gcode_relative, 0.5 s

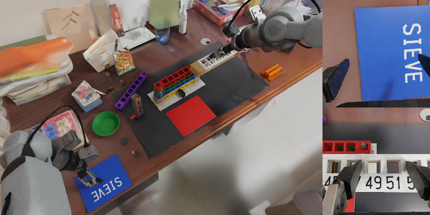R 691 -164 207, 56 8 -82, 14 -99 1, 64. L 513 438 48, -7 -26 -96, -99 -11 10, 92. Camera 231 308 814, 47 -22 -86, -44 -90 -1

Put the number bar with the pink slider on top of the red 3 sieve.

T1 G91 G1 X11.9 Y56.2 Z-4.9 A0.1 B0.1 C0.3 S23.1
T2 G91 G1 X-0.5 Y0.2 Z-0.1
